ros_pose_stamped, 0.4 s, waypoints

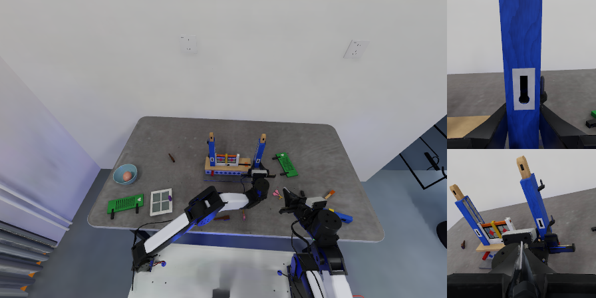R 227 -225 260, 90 41 -18, 32 -87 -39, 0. L 456 -155 111, 100 2 0, 2 -100 -2, 26. Camera -105 -5 890, 64 3 -77, 5 -100 1
right_pose: {position: {x: 0.2266, y: -0.2255, z: 0.2597}, orientation: {x: -0.768, y: -0.009, z: -0.586, w: 0.258}}
right_gripper: {position: 0.0000}
left_pose: {position: {x: 0.4563, y: -0.1553, z: 0.1112}, orientation: {x: -0.708, y: -0.002, z: -0.706, w: 0.014}}
left_gripper: {position: 0.0260}

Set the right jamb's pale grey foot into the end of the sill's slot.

right_pose: {position: {x: 0.2264, y: -0.2254, z: 0.2597}, orientation: {x: -0.768, y: -0.009, z: -0.586, w: 0.258}}
left_pose: {position: {x: 0.4595, y: -0.1524, z: 0.1101}, orientation: {x: -0.707, y: -0.004, z: -0.707, w: 0.015}}
left_gripper: {position: 0.0000}
